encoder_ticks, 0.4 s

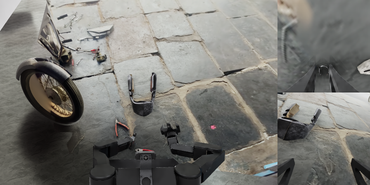R joints -37 46 89 -109 -47 -68 9, 440 -229 301, 93 -2 -38, 9 -95 28, 99. L joints 36 -14 -92 54 65 20 -47, 352 96 12, 1 0 -100, -51 -86 0, 22. Camera -82 49 1559, 55 -3 -83, -2 -100 2
1630,2571,3057,807,1511,1277,2154,99,2452,1894,1006,2664,2783,2273,1508,22

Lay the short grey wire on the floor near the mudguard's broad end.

1630,2571,3057,807,1511,1277,2154,99,2450,1892,1005,2667,2782,2275,1509,14
